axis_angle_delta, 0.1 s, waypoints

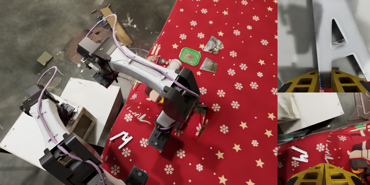R 301 -181 532, 19 -2 -98, -10 -99 0, 0. L 388 38 424, -3 1 -100, -2 -100 -1, 13. Camera 37 19 1180, 18 -31 -93, -86 -50 0

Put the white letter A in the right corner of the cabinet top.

right position: -0.4 -0.2 1.0; rotation: -0.04 -0.85 0.52 2.6
left position: 0.4 -0.8 0.9; rotation: -0.22 -0.49 -0.84 5.3; gripper: 0.0
